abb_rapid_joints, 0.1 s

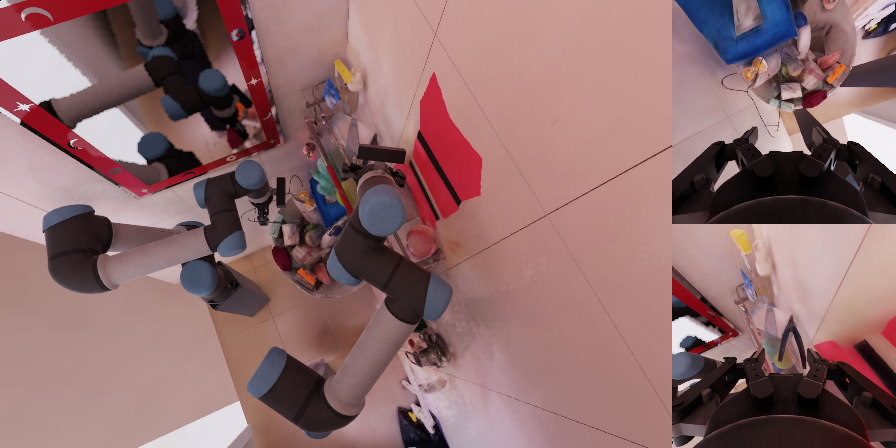R joints -165 -78 37 -84 -71 -19, 528 59 717, 44 45 -78, 65 -75 -6, 65. L joints -205 -116 116 -88 -90 17, 326 300 312, -2 1 -100, -67 -74 0, 85. Camera 214 -149 1527, 19 20 -96, 72 -69 0
T_ROB_R: MoveAbsJ [-165.2,-77.6,36.6,-84.0,-71.3,-18.9], vmax, fine, tool0;
T_ROB_R: g_MoveTo 65.1;
T_ROB_L: MoveAbsJ [-205.0,-116.4,116.3,-88.5,-89.9,17.1], vmax, fine, tool0;
T_ROB_L: g_MoveTo 84.9;

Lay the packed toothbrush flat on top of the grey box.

T_ROB_R: MoveAbsJ [-165.0,-77.8,35.8,-83.2,-71.4,-18.9], vmax, fine, tool0;
T_ROB_R: g_MoveTo 65.4;
T_ROB_L: g_MoveTo 85.0;
